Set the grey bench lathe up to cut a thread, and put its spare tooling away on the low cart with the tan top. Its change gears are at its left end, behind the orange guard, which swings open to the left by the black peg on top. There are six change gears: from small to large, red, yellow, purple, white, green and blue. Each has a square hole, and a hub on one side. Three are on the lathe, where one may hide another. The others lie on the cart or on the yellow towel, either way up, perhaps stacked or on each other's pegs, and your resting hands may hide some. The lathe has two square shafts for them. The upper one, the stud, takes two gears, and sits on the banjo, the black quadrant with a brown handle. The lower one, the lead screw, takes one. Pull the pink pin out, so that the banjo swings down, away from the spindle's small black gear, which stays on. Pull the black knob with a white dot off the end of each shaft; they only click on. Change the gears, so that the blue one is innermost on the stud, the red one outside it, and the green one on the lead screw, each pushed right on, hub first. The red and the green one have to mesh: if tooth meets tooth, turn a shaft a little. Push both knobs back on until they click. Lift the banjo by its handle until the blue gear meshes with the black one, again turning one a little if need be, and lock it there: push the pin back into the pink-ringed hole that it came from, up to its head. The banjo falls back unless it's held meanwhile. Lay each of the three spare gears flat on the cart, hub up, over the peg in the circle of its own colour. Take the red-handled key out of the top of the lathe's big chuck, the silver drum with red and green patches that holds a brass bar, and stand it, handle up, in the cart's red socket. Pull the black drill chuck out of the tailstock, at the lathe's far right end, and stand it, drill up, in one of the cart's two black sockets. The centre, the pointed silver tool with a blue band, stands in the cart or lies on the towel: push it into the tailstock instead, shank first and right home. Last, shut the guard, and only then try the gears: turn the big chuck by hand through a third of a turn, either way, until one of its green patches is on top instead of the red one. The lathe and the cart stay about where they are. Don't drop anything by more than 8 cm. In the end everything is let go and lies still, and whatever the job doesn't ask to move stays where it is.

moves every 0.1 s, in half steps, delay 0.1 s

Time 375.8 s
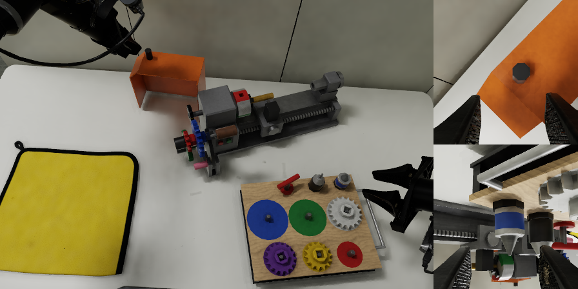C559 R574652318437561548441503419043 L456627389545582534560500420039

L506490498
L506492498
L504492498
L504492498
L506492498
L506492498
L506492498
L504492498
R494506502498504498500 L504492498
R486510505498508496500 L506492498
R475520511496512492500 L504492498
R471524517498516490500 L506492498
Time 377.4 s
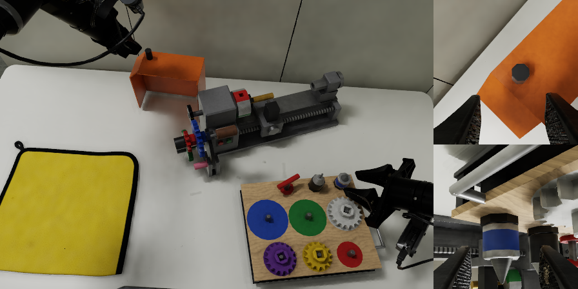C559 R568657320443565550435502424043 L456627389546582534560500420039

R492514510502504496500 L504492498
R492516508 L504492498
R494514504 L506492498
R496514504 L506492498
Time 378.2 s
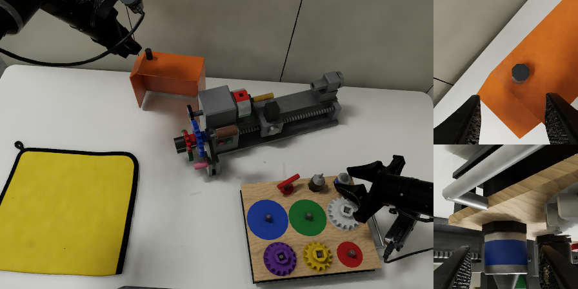C559 R565659324445565552434504425044 L456627389546582534560500420039

R502508498 L504492498
R502508498 L504492498
R502506498 L506492498
R502506498 L506492498
R502506498 L504492498
R502506498 L504492498
R502506498 L506492498
R502506498 L504492498
R502504498 L504492498
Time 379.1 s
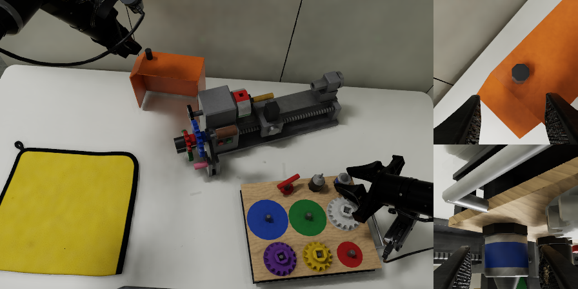C559 R565660324445566552434504425044 L456627389546582534560500420039

R500504498 L504492498
L504492498
L506492498
L504492498
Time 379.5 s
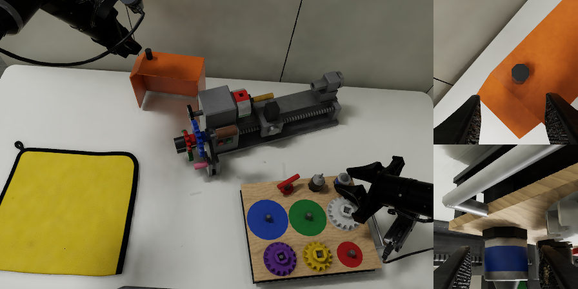C559 R565660324446566552434504425044 L456627389546582534560500420039

L504492498
L504492498
L504492500
L504492498
L504494498
L504494500
L504496500
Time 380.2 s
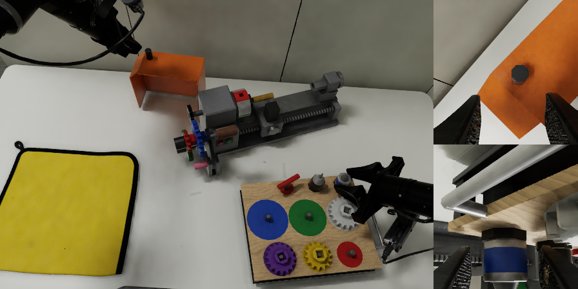C559 R565660323446566552434504425044 L456626389546582534560500420039

L504496498
L504498498
hold
R500500500500500500460
R500500500500500500460
R500500500500500500472
R500500500500500500474
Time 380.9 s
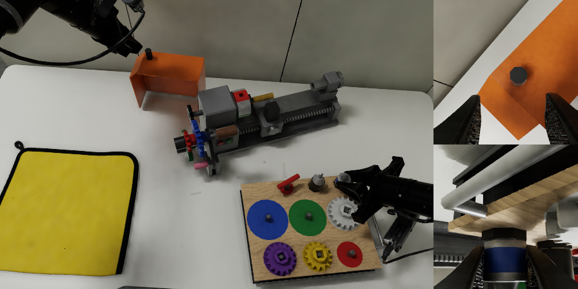C559 R565661323446566552434504425026 L457626389546582534560500420039

R500500500500500500474
R500500500500500500474
R502494500
R502490498
R502470500
R502450500
R507440516506498490490
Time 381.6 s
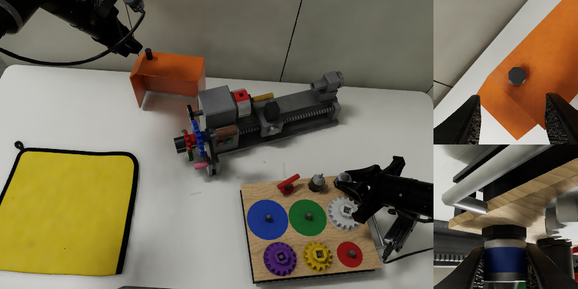C559 R565659323446566552433504426026 L457626388546582534560500420039

R512440531509496482490
R526448573520492461490
R544452612531492444490
R551440646543494432490
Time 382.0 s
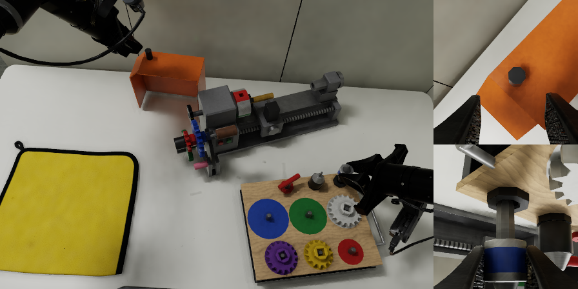C559 R565654327450570551438512422026 L457626388546582534560500420039

R554428658547498430490
R531412647547498436490
R515400641547500440490
R503384634547502444490
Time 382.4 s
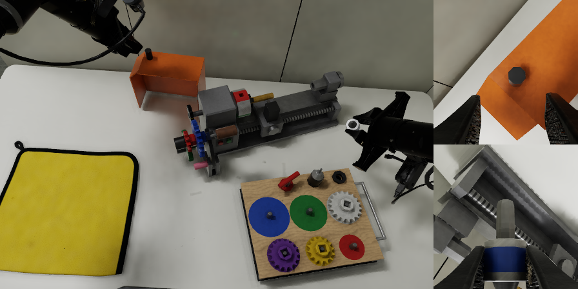C559 R571646349473572564451547427026 L457626388546582534560500420039

R492370629547504448490
R482358615548506452490
R473352605548508456490
R464344588548512462490
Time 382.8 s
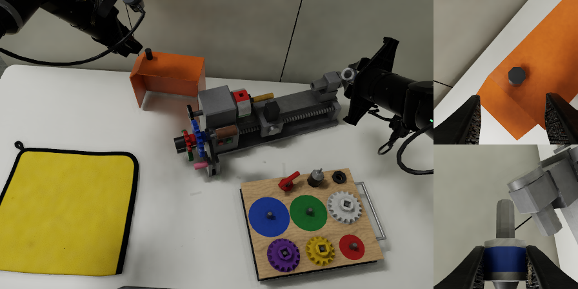C559 R568627372493556582472578444026 L457626388546582534560500420039

R460336574548514466490
R455364554539516470490
R454394540531516472490
R459472524511514471490
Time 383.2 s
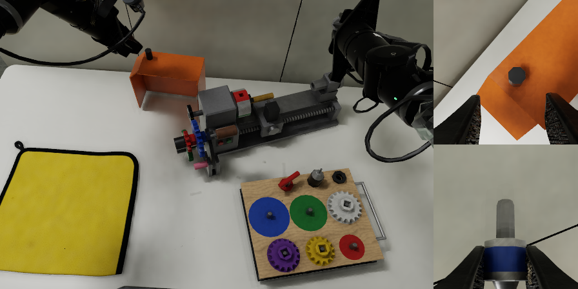C559 R560608383505539592484591463026 L457626388546582534560500420039

R467534516497512474490
R472590503483510473490
R474616493477508471490
R475626479472508467490
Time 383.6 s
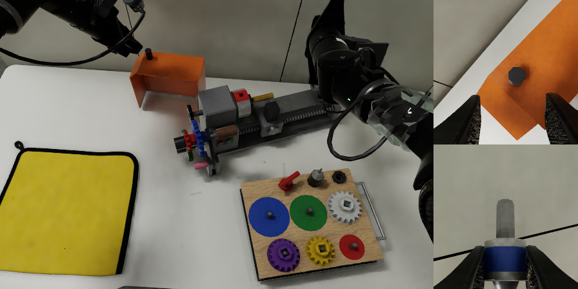C559 R552613386515538591495592462026 L457626388546582534560500420039

R477628471472506465490
R480616465474506465490
R484606461476504465490
R490572468485502471490
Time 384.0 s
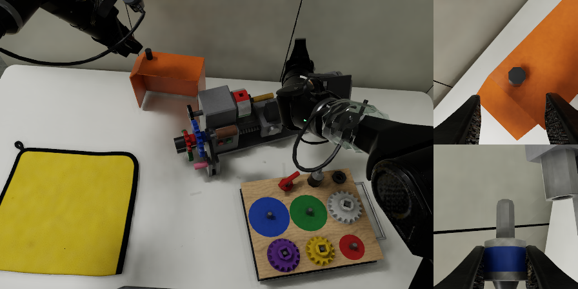C559 R546640379527553581511582443026 L457626388546582534560500420039

R497544478491502476490
R504510492497502486490
R504492500502500492490
R500488504
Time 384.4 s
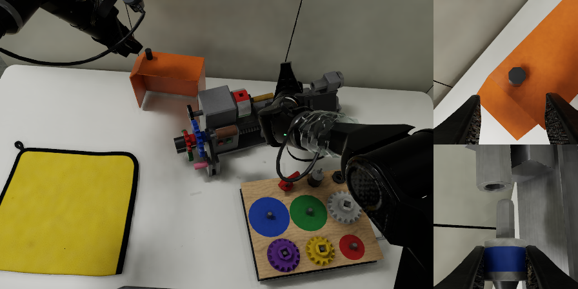C559 R545650375533555576519575437026 L457626388546582534560500420039

R502486506
R500486506
R500486506
R500486506
R500486506
R500486506
R500486506
R500488506
R502488504
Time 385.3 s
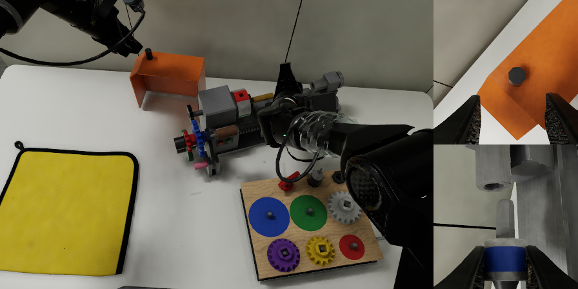C559 R545650375533555576520575437026 L457626388546582534560500420039

R502490504
R502490504
R502490504
R502490504
R502490504
R502490504
R502490504
R502492504
R500492504
R500492502
R500494502
R500494502
R500494502
R502494504500500498490
R504494506
R504494506
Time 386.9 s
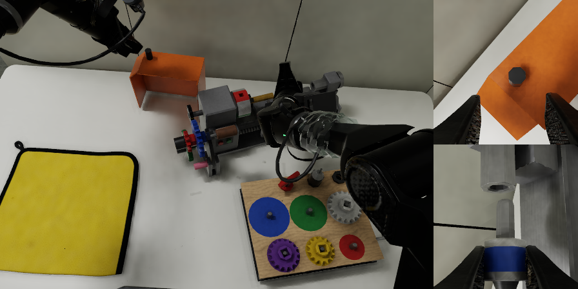C559 R545649375534554577522575437026 L457626388546582534560500420039

R504498504
R506500504
R506500502
R506500502
R504500502
R504500502
R504500502
R506500502
R506500502
R504500502
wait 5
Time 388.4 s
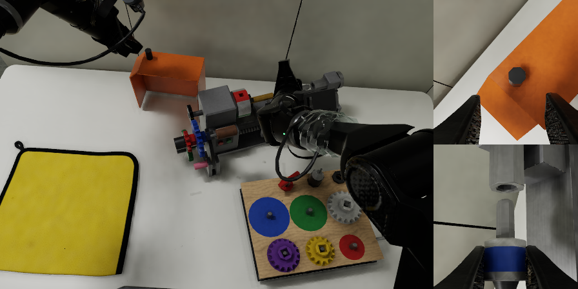C559 R545649376534554577523575438026 L457626388546582534560500420039

hold
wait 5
R498502502
R496502504
R500502506
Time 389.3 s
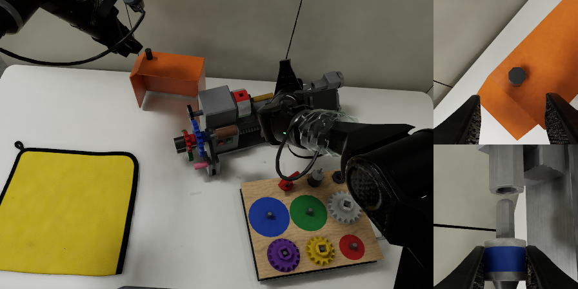C559 R546648376534554577522575438026 L457626388546582534560500420039

R506504506
R508504506
R506506504498500498490
R500506504
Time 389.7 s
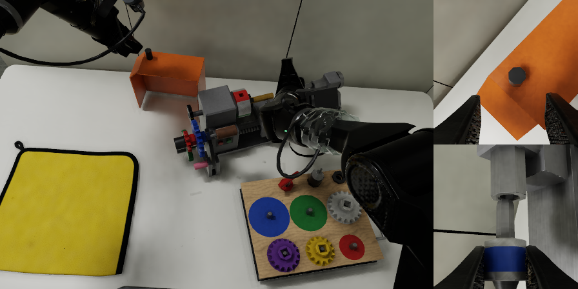C559 R547648377535554577522575438026 L457626388546582534560500420039

R500504504500500496490
R502504502
R504504502500504496490
R508504504502508494490
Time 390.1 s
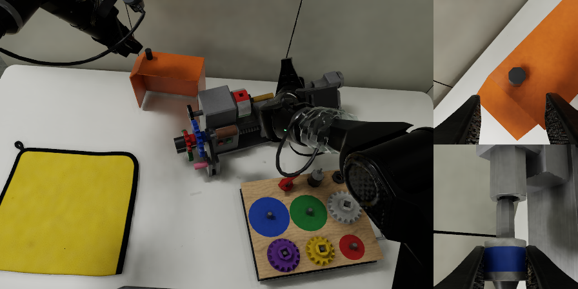C559 R547649377535554577522575437026 L457626388546582534560500420039

R510502506504510492490
R518502507503516486490
R526504509505522484490
R533504510507522486490
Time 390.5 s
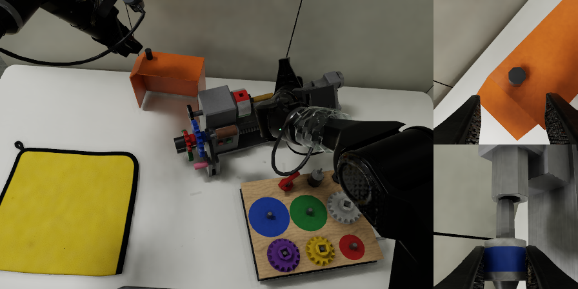C559 R547649378538553576524573437026 L457626388546582534560500420039

R500500500500500500490
R500500500500500500490
hold
hold
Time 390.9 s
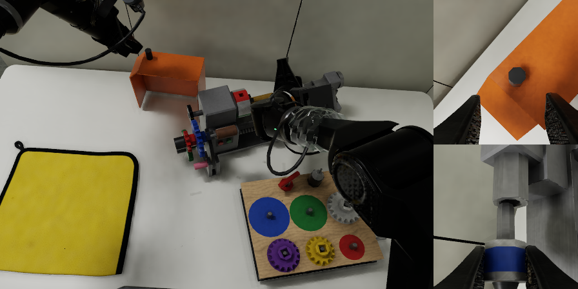C559 R548649378542552574526571435026 L457626388546582534560500420039

R504502504
R506502504502502500490
R514502507504504500490
R520504509504508500490
R527504513506510500490
R535504516508512498490
R533504514508512498490
R541504516508514498490
R547504520510516498490
R555502519512518495490
R563502519512520493490
R569498519512522493490
R573496518514524491490
R577496518514524491490
R581494516513526489490
R587492516513528489490
R589492516513528489490
R591492516513528487490
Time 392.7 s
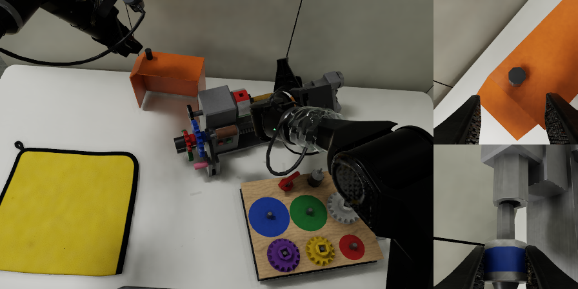C559 R548649377543551574526572435026 L457626388546582534560500420039

R593490515513528487490
R593490515513528487490
R593492515513528487490
R591492516513528489490
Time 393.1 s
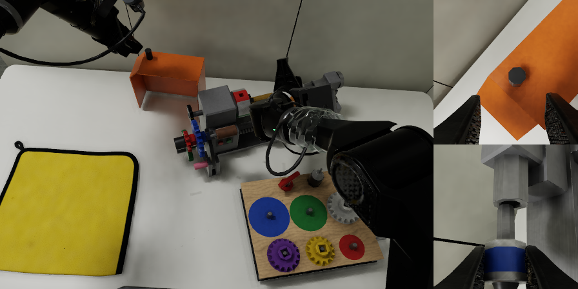C559 R548649377543551574526572435026 L457626388546582534560500420039

R591492516513528489490
R591492516513528489490
R591492516513528489490
R591492516513528489490
R591492516513528489490
R585492516511526489490
R579494514512524491490
R565496511510520492490
R549496510508516494490
R536498508506512496490
R526500505504508498490
R520500505504506498490
R512502503504504500490
R508502502502502502490
R502502500502500504490
R498504500500498506490
R494502496501494512490
R490502494501488518490
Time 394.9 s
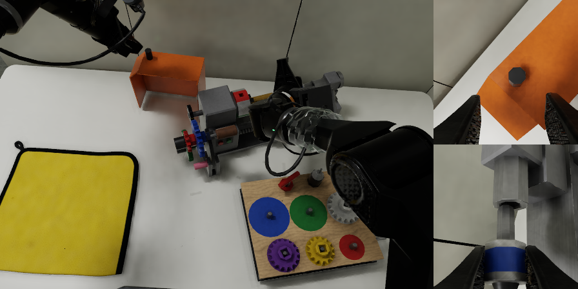C559 R548649377544551574526572435026 L457626388546582534560500420039

R488502493501488518490
R488496495501488514490
R490492496502492508490
R494490496502496506490
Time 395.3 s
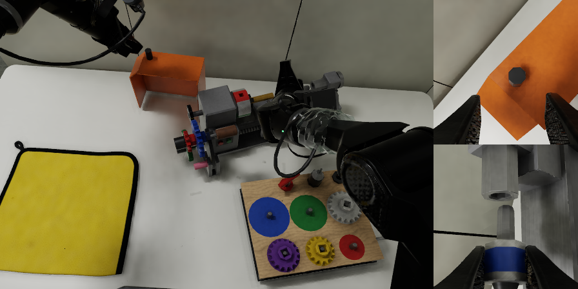C559 R547650377536555576522574436026 L457626388546582534560500420039

R496492496
R496492496
R496492496
R498492496
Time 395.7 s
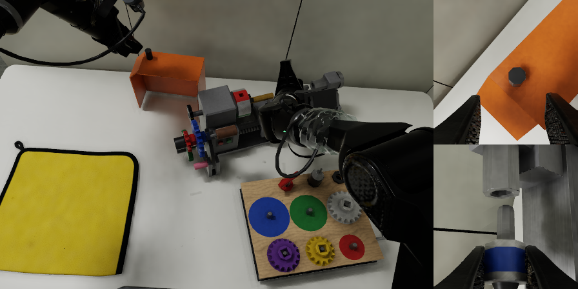C559 R546650377534555576522574437026 L457626388546582534560500420039

R498492496
R498492496
R496492496
R496492496
R498494498
R496496498
R496496498
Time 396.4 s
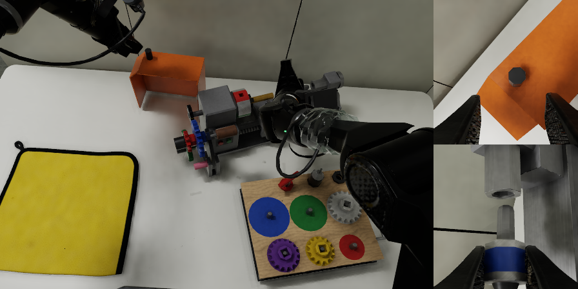C559 R546650377534555576522574437026 L457626388546582534560500420039

R498496498
R498496498
R496496498
R498496498
R498496498
R498496498
R498496498
R498496498
R498496498
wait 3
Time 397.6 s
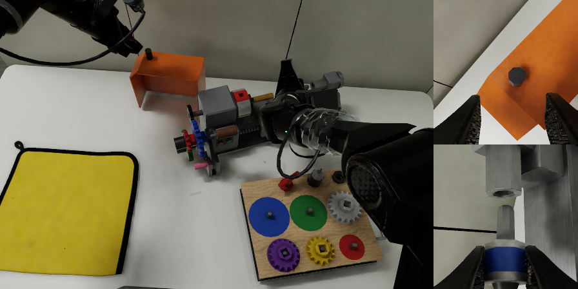C559 R546649376534555577522575437026 L457626388546582534560500420039

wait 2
R500498498
R504496496500502498490
R508494496
R510494496500504496490
R510494496
R510496496
